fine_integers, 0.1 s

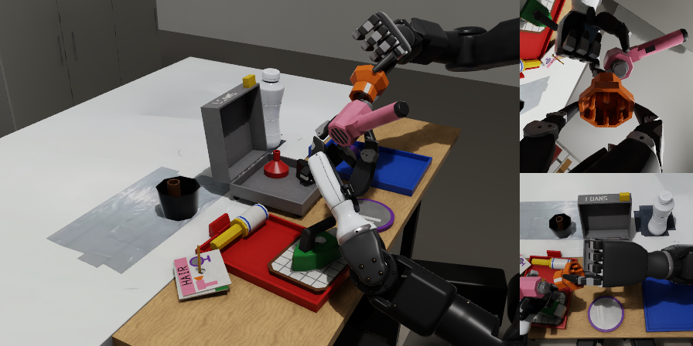R 343 84 285, 18 92 -35, -48 39 78, 53, tips 22 56 204, 18 130 203, 3 68 134, -20 76 137, -43 84 138. L 327 180 250, -10 -39 92, 99 -15 5, 41, tips 5 81 186, 9 144 182, 20 97 133, 42 104 129, 65 111 125. Camera 57 906 578, 45 -76 -48, -86 -51 1
34291,8448,28528,-4393,22326,14686,5330,2187,5639,20415,1771,13000,20267,334,6842,13441,-2024,7619,13673,-4303,8445,13797,32725,18040,24969,3836,2614,-16888,4113,519,8139,18557,949,14390,18173,1958,9674,13261,4184,10362,12884,6464,11087,12546

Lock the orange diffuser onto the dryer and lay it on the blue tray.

33508,8274,28654,-6022,21123,14010,4324,2191,5603,20413,1774,13022,20265,336,6844,13435,-2024,7620,13673,-4303,8445,13796,32728,18023,24974,3849,2619,-16881,3111,512,8064,18567,947,14443,18175,1958,9673,13261,4184,10362,12884,6463,11086,12541
